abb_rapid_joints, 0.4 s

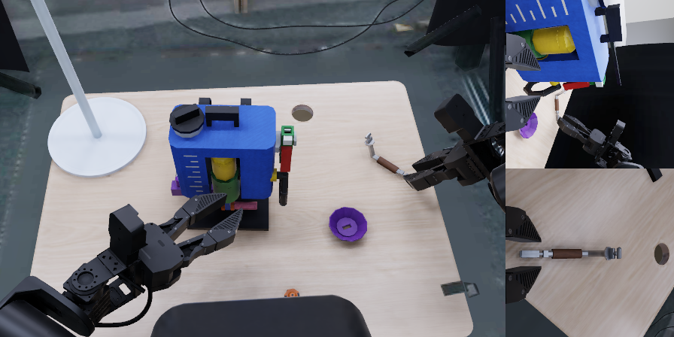R joints -25 -52 19 -92 -10 51 58, 541 -359 31, 34 37 -87, 73 -68 0, 31. L joints 12 32 -10 -143 25 39 -17, 400 20 185, 63 -73 -26, -76 -65 0, 33. Camera 19 0 906, 54 -3 -84, -5 -100 0
T_ROB_R: MoveAbsJ [-25.0,-51.8,19.1,-91.6,-10.2,51.4,58.1], vmax, fine, tool0;
T_ROB_R: g_MoveTo 30.9;
T_ROB_L: MoveAbsJ [11.6,32.5,-10.0,-142.9,25.1,39.1,-17.3], vmax, fine, tool0;
T_ROB_L: g_MoveTo 32.9;

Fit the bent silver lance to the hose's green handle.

T_ROB_R: MoveAbsJ [-26.0,-50.1,20.4,-89.3,-9.3,50.3,57.5], vmax, fine, tool0;
T_ROB_R: g_MoveTo 32.1;
